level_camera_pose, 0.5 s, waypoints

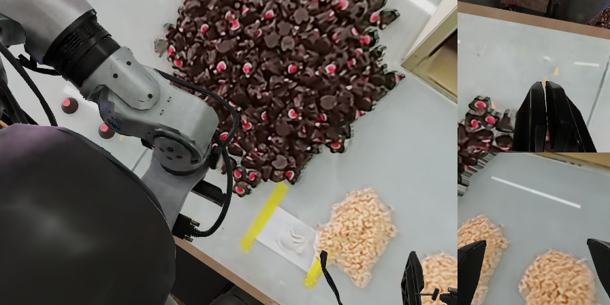R 246 607 -33, 15 59 79, 97 5 -23, 82. L -60 652 64, -11 97 -22, -91 -1 42, 3. Camera 693, 0 99 16, 100 0 0
R562652242515559579597505477082 L485663266489597478409499542003

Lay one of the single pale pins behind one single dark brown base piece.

L473663281487597477411499546000
